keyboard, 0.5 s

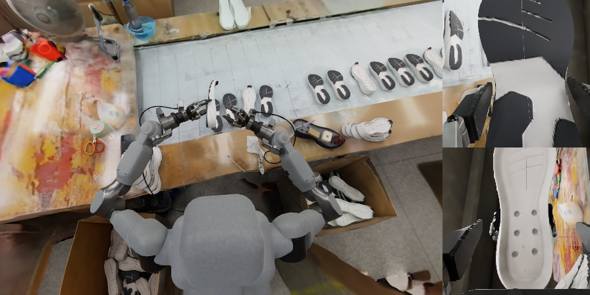R 13 846 518, -89 -9 46, -10 100 1, 91. L -55 836 547, 87 9 49, 10 -99 0, 71. Camera 1119, 0 93 37, 100 0 0

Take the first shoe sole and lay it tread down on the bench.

R> a52 r4 w4 x5 L> x19
